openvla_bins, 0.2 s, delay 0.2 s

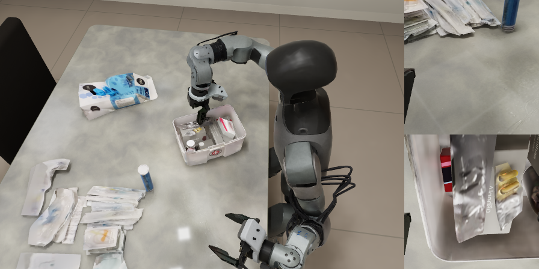R -19 -67 987, -9 61 79, 29 78 -56, 68. L 47 236 731, -84 -23 50, 50 -70 51, 82. Camera 908, 0 -57 -82

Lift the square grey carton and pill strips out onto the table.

125 135 129 126 128 126 211 128 128 128 128 128 128 255
